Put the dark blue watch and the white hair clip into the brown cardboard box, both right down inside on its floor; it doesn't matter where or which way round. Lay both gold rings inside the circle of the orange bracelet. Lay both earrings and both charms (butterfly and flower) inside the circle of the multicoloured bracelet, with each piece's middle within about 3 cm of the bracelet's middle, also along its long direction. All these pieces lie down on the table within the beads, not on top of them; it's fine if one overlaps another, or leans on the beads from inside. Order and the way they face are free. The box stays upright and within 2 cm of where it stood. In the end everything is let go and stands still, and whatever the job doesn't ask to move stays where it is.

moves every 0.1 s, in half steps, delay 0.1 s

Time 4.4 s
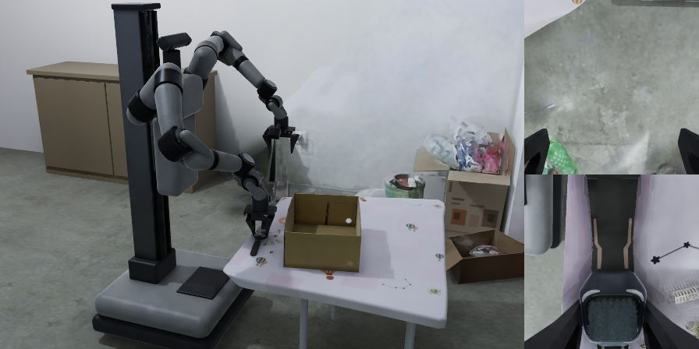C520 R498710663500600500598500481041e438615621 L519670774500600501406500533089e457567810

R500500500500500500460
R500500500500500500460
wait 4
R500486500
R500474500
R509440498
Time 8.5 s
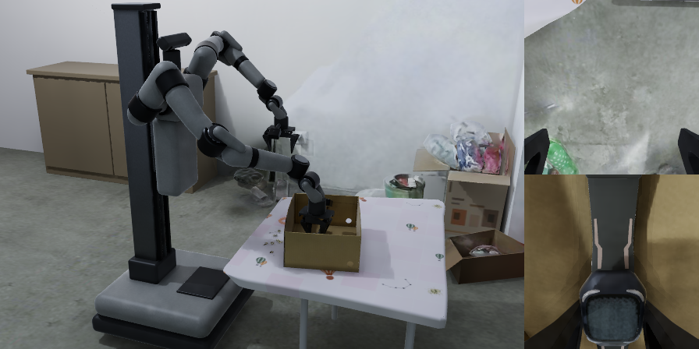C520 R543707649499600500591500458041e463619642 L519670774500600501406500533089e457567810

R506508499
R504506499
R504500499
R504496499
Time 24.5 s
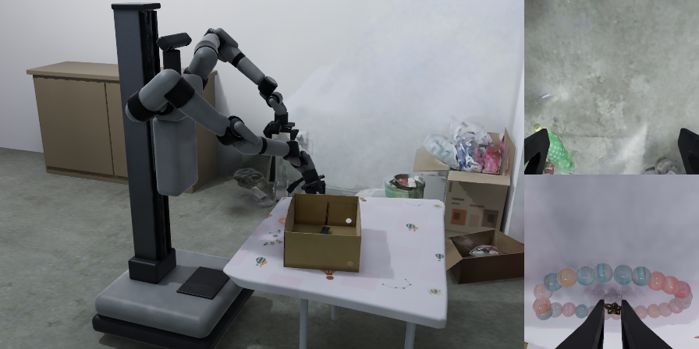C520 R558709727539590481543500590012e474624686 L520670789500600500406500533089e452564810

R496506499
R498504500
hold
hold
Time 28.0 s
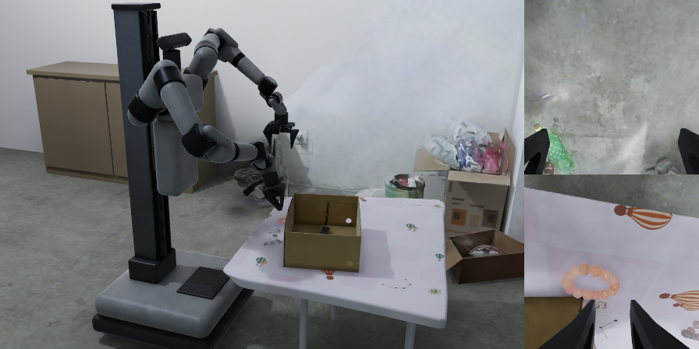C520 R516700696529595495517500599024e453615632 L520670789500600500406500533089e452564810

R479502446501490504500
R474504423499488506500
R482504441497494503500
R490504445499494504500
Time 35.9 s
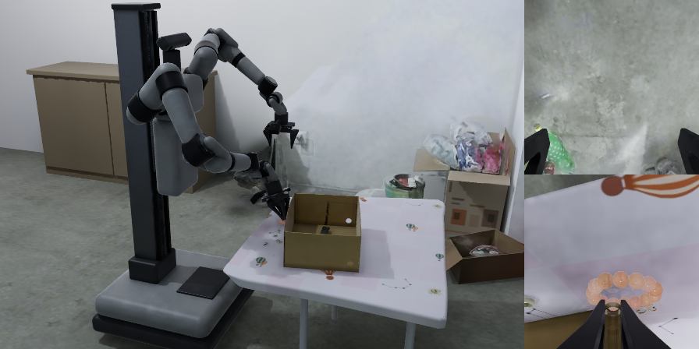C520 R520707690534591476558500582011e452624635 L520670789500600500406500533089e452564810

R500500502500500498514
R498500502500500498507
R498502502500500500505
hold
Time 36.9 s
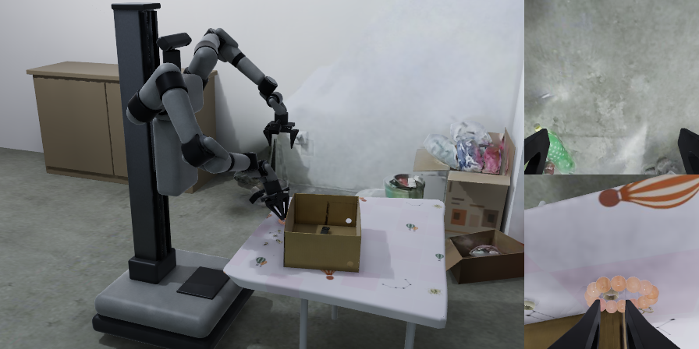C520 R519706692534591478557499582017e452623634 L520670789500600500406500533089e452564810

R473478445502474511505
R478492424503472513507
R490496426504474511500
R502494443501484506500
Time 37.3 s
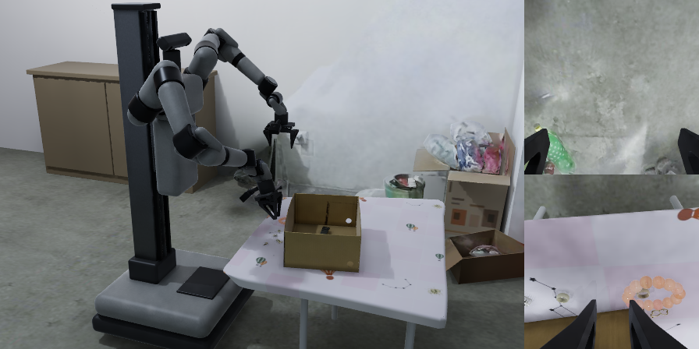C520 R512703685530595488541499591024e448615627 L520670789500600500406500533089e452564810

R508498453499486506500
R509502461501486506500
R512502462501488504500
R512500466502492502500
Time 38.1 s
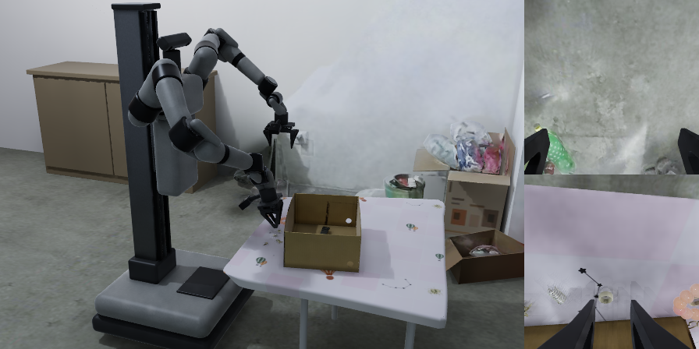C520 R513706674525597493528499596025e446609625 L520670789500600500406500533089e452564810

R510506494
R509508498
R507506497
R507502497
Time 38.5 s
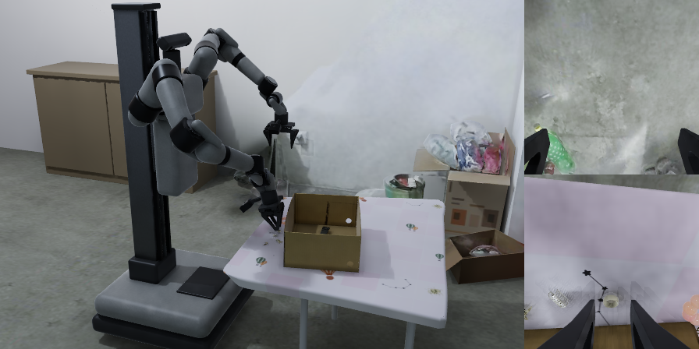C520 R513708673525597493527500596025e446610625 L520670789500600500406500533089e452564810

R507498497
R507496497
R507496497
R507496497
R505498497
hold
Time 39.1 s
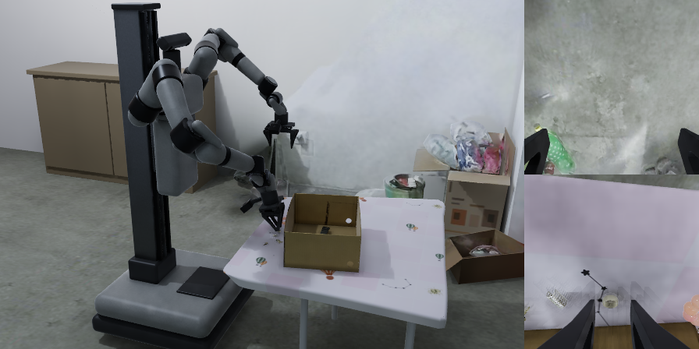C520 R514708673525597493527500596025e447610625 L520670789500600500406500533089e452564810

hold
R502500498500494500500
R505502497500486500500
R505502497500484500500
R505500497500486500500
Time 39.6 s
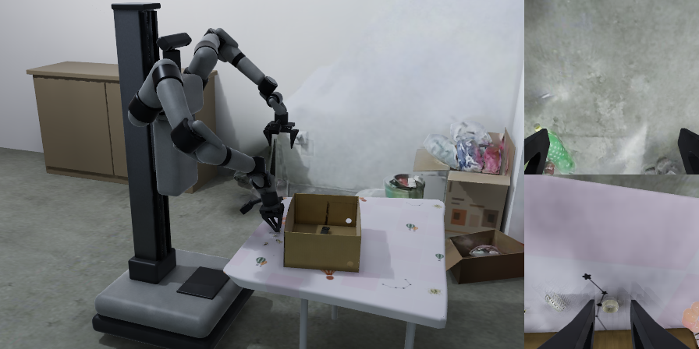C520 R513709673525597495521500598025e447610626 L520670789500600500406500533089e452564810

R507500497498492498500
R507504495
R505506497
R502506498500500500475
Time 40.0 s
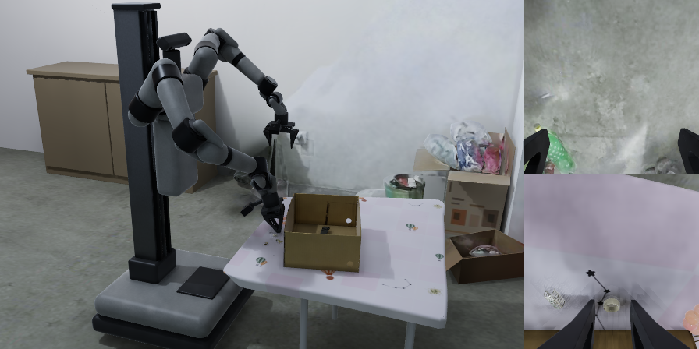C520 R515709672526597496516500599025e448610626 L520670789500600500406500533089e452564810

R502502500500500500475
R500500500500500500487
R500500500500500500490
R500500500500500500490
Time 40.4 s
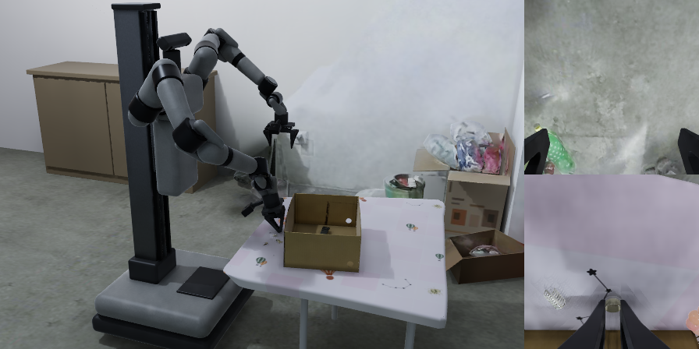C520 R515710672526597496516500599010e448610626 L520670789500600500406500533089e452564810

R500500500500500500490
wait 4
R498488502
R496476501
R500462518499508496490
R506454530496516491490
R512468550496522489490
R512486560496522489490
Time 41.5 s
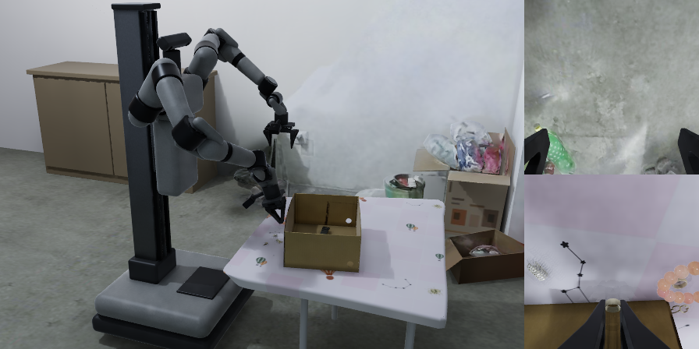C520 R517703677530595494523499597010e448609626 L520670789500600500406500533089e452564810

R512494558496518491490
R499506559497514493490
R503510544495514493490
R503512535497512495490
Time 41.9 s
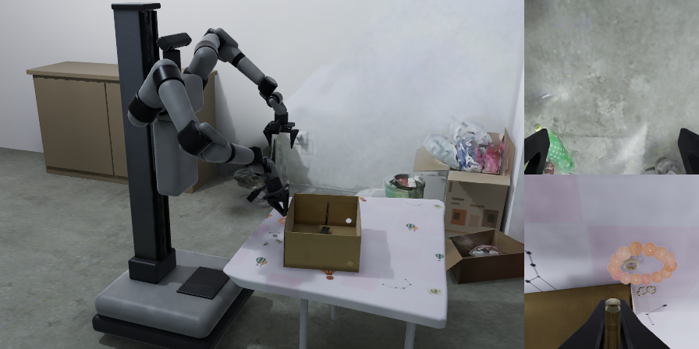C520 R521701687536592487536499593010e451614630 L520670789500600500406500533089e452564810

R499510531497510497490
R501510516497510497490
R498514510498506500490
R498516502
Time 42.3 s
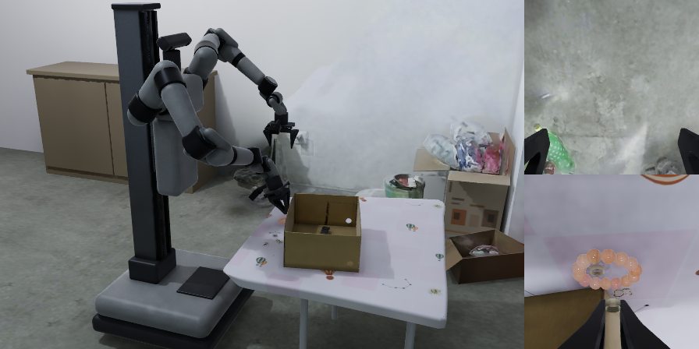C520 R522702693538591484541498591010e454618634 L520670789500600500406500533089e452564810

R497516495
R498516500498502500490
R498516502
R498516502
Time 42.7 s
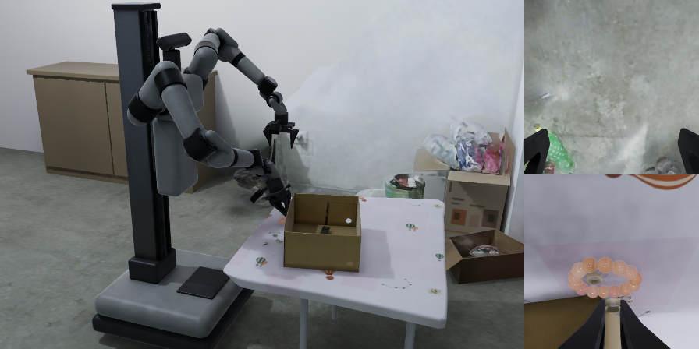C520 R523705693538591483542499591010e454620635 L520670789500600500406500533089e452564810

R496512501
R496506501
R496504501
R496504501
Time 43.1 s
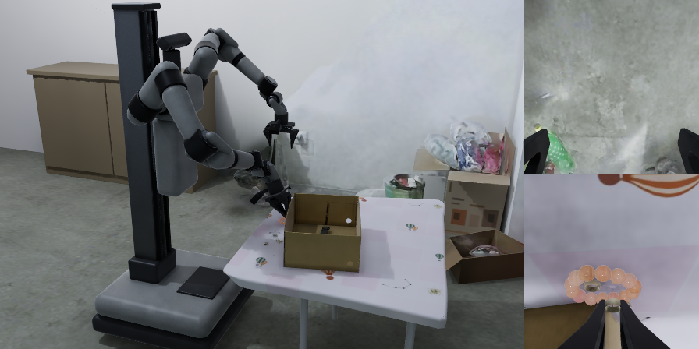C520 R523706693538591483542500591010e454621636 L520670789500600500406500533089e452564810

R496504501
R496502499
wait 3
R498502500
R498506500
R500504500
hold
R502500500498502500514
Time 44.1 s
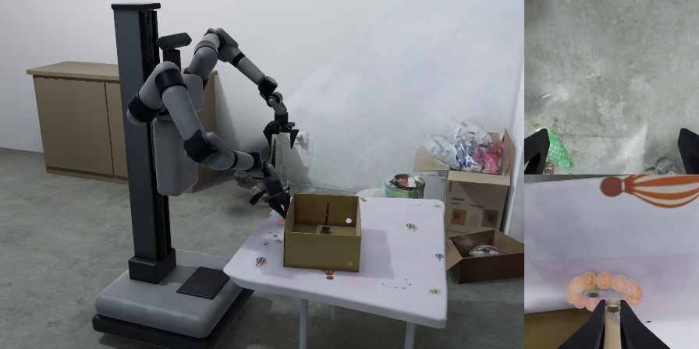C520 R522707693538591482542500591010e454621636 L520670789500600500406500533089e452564810

R502500500498502500507
R500502500500500500505
R498502498
R498502498
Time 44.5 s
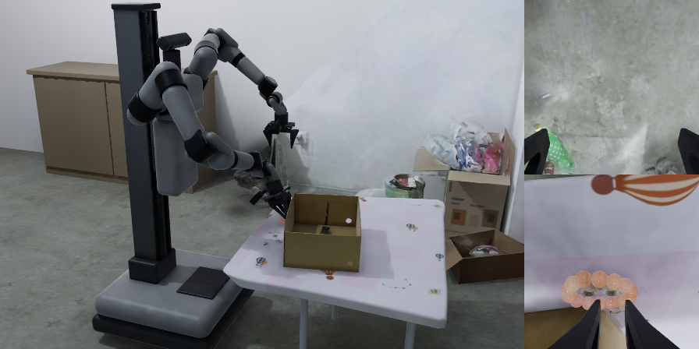C520 R523707694538591483543499590017e454621636 L520670789500600500406500533089e452564810

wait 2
R490480490
R480460481
R473462455500500502508
R480470430500502500508
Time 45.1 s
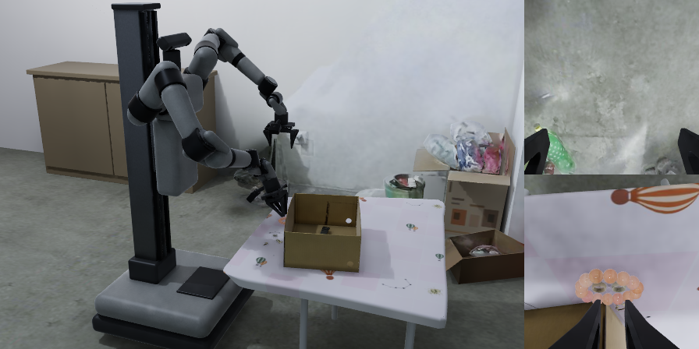C520 R519703692538591484542499591018e452619633 L520670789500600500406500533089e452564810

R477480419500502502506
R482488449
R485492458506496510508
R480494453510492519507
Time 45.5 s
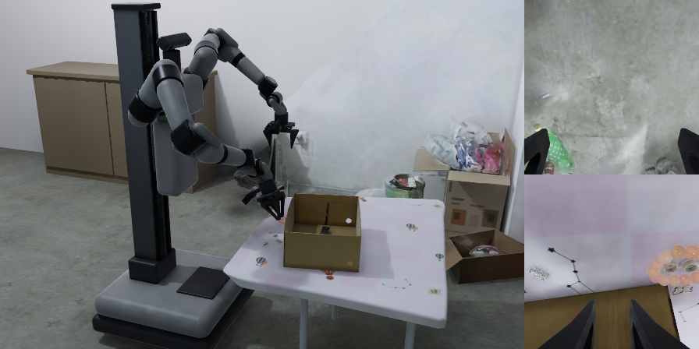C520 R515701680535592483543501590026e446611626 L520670789500600500406500533089e452564810

R479490426510496521500
R498486442506500510500
R493494447506498511500
R483502447510496519500
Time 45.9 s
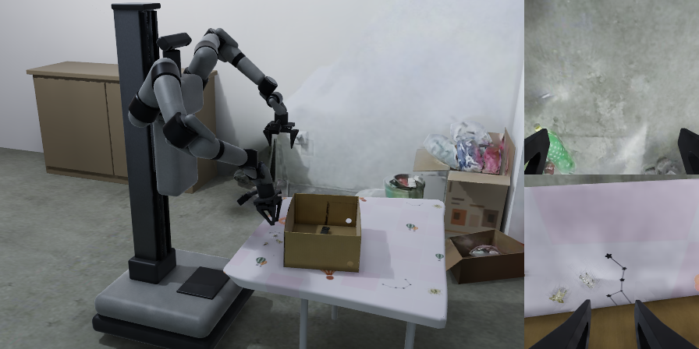C520 R509701670523597489540501592031e442605622 L520670789500600500406500533089e452564810

R482500431510496521500
R495494446504500511500
R496496460506500510500
R493500468508498512500
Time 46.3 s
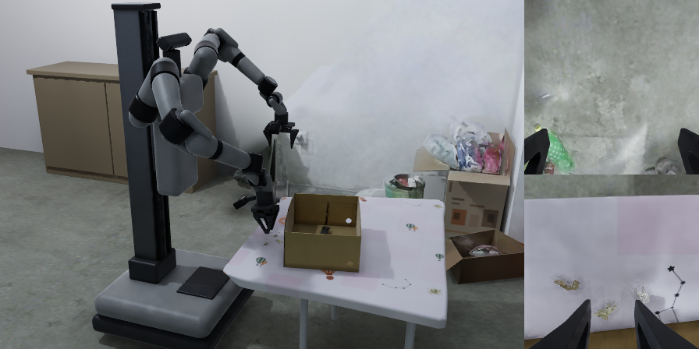C520 R505703659510599494537502593031e440602620 L520670789500600500406500533089e452564810

R497500458506498511500
R497498469507498508500
R501496478507498506500
R503494486
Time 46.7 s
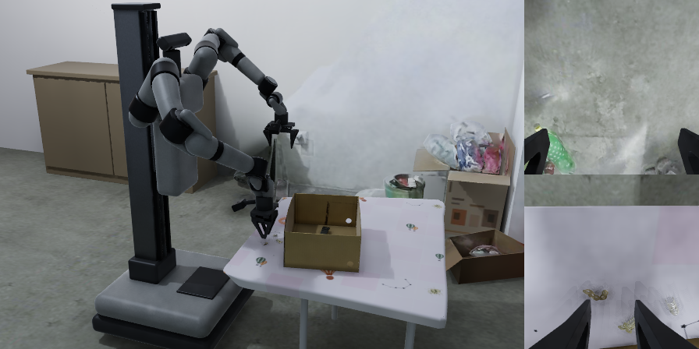C520 R502705652502600498535501594031e440602620 L520670789500600500406500533089e452564810

R506500491
R508502500
R508504500502500500500
R506506499
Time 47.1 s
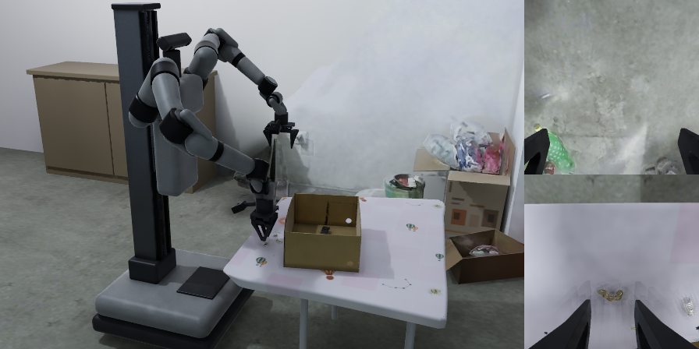C520 R502706650501600498536501593031e440602620 L520670789500600500406500533089e452564810

R505508505
R507508506
R507506504
R507500504
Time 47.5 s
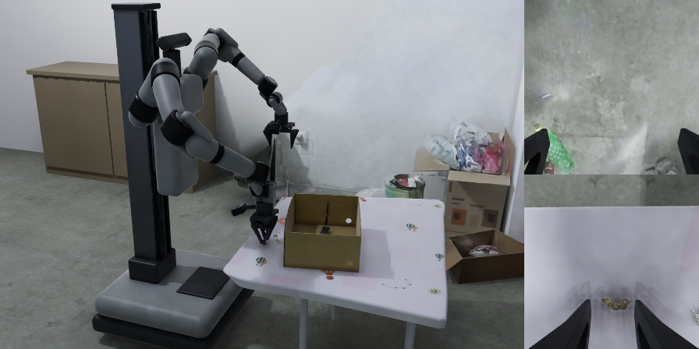C520 R501708649500600498536502593031e441603621 L520670789500600500406500533089e452564810

R509496504
R509494504
R509494504
R509494504
R509494506
R505496503
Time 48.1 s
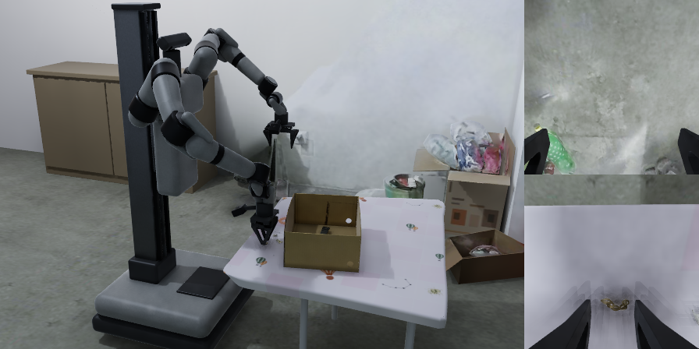C520 R502708649500600499536501593031e441604621 L520670789500600500406500533089e452564810

R503498503
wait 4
R500504500
R500508498502500500500
R498512498
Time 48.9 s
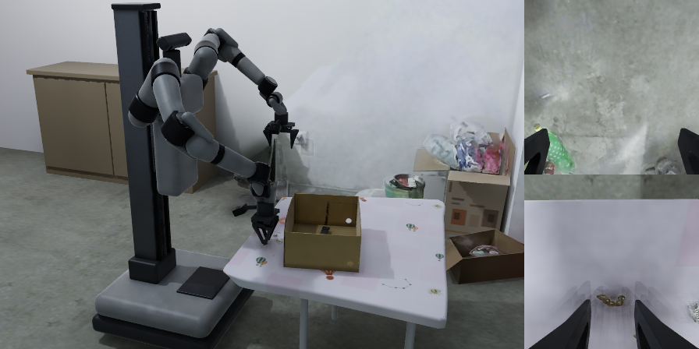C520 R503708650501600499535500594031e441604621 L520670789500600500406500533089e452564810

R497514497
R498508502500500502469
R500504502500500502469
R500500500500500500481
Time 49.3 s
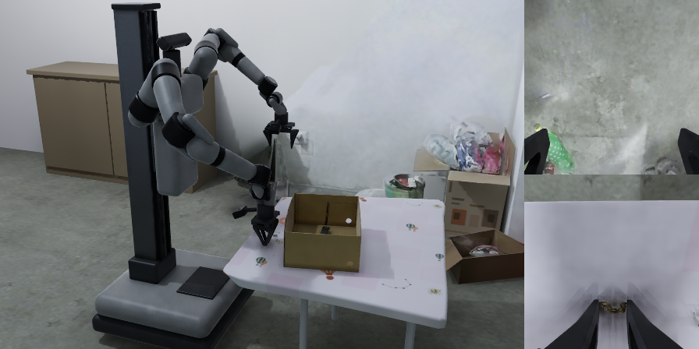C520 R503710649500600500535500594019e442605621 L520670789500600500406500533089e452564810

R498500500500500500481
R498502500500500500481
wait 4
R498488500
R498474500
R507464526499498496490
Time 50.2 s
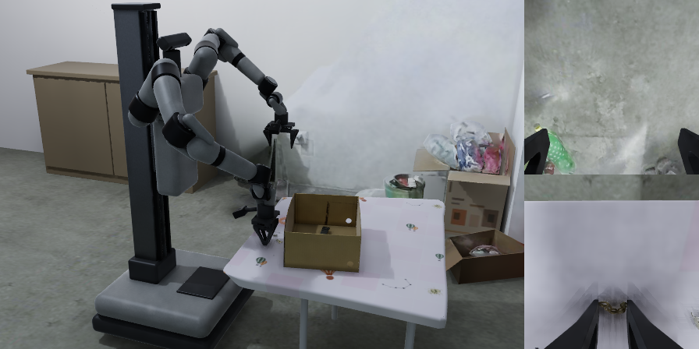C520 R502709650501600501535499594020e442605621 L520670789500600500406500533089e452564810

R517460545496496491490
R512474539495496493490
R511486545495494493490
R516490557494494490490
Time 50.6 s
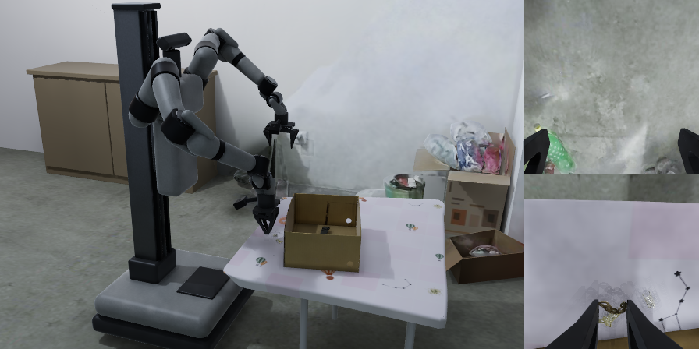C520 R505704657505600500533498594020e442603621 L520670789500600500406500533089e452564810

R518488576494490489490
R515490554497492493490
R515492546495494493490
R517490553494494490490
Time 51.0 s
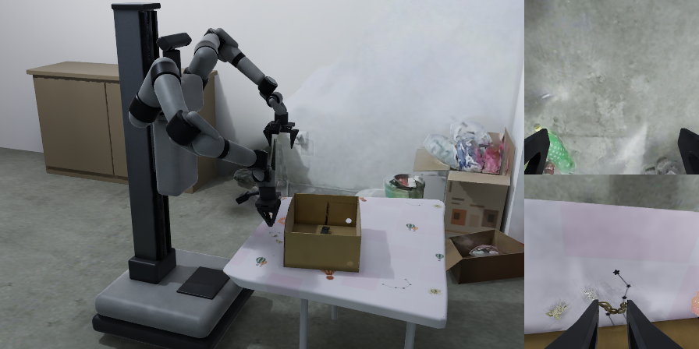C520 R508702669512599499528498596020e445604623 L520670789500600500406500533089e452564810

R517490571494492489490
R512492558498492491490
R514494550496494491490
R519498553494494490490
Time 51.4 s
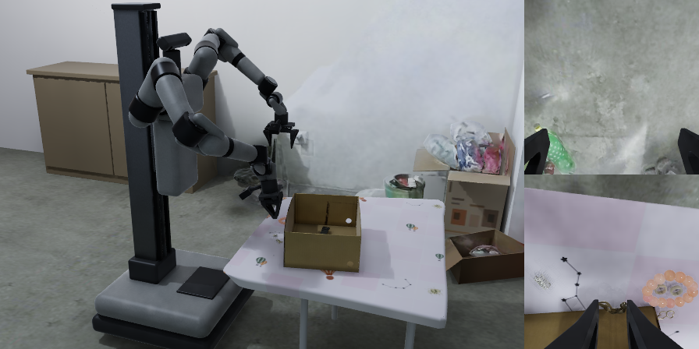C520 R512700680519598497524498597020e449606626 L520670789500600500406500533089e452564810

R521496572496492489490
R514496556499494494490
R516502547497494493490
R526502551496494491490
